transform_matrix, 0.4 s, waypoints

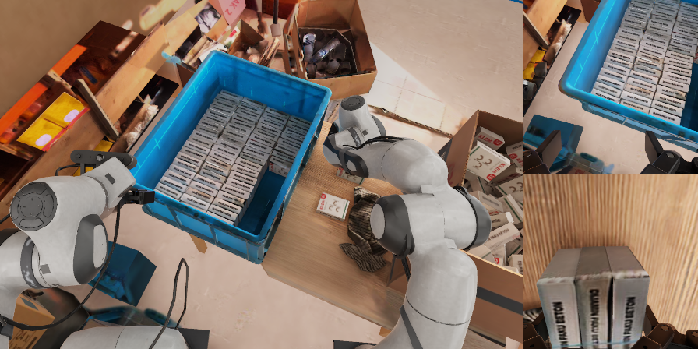R 679 -294 46, -2 -27 -96, 94 -32 7, 88. L 348 364 391, 47 0 -88, -1 -100 -1, 88. Camera 21 27 1152, 47 2 -88, 7 -100 1
right matrix: 0.330 0.944 -0.021 0.679 0.907 -0.323 -0.269 -0.294 -0.261 0.070 -0.963 0.046; gripper: 0.088
left matrix: 0.882 -0.007 0.471 0.348 -0.010 -1.000 0.004 0.364 0.471 -0.009 -0.882 0.391; gripper: 0.088

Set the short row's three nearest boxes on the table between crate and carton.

right matrix: 0.329 0.944 -0.028 0.675 0.906 -0.324 -0.270 -0.294 -0.264 0.064 -0.962 0.052
